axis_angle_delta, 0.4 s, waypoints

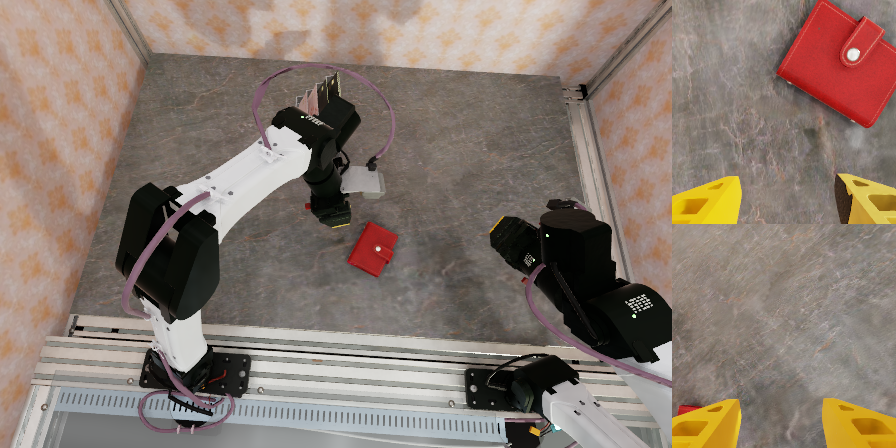R 247 -248 185, 70 0 -71, -33 -88 -33, 41. L 317 51 106, -4 -31 -95, -99 -14 9, 48. Camera 8 51 780, 37 1 -93, 6 -100 1

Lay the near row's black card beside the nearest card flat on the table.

right position: 0.5 -8.9 6.9; rotation: -0.97 -0.23 0.01 17.7; gripper: 6.1
left position: 1.6 0.5 3.2; rotation: -0.28 0.03 0.96 23.9; gripper: 4.0
